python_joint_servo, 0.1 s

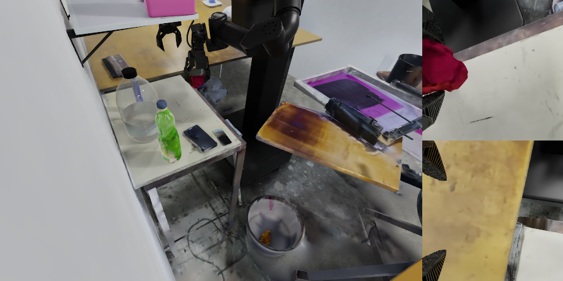R joints 4 -67 25 -130 30 36 76, 290 -317 89, -1 3 -100, 99 17 0, 95. L joints -42 43 -76 -127 148 -59 79, 314 85 86, -2 -16 -99, 94 -33 3, 65. Camera 719 947 645, -34 -61 -71, -87 49 0
right.servo_j([0.069, -1.170, 0.439, -2.271, 0.517, 0.626, 1.335])
right.gripper.move(0.095)
left.servo_j([-0.737, 0.756, -1.331, -2.220, 2.587, -1.025, 1.378])
left.gripper.move(0.065)

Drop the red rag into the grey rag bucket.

right.gripper.move(0.094)
left.servo_j([-0.704, 1.039, -1.260, -2.327, 2.686, -0.743, 1.316])
left.gripper.move(0.061)
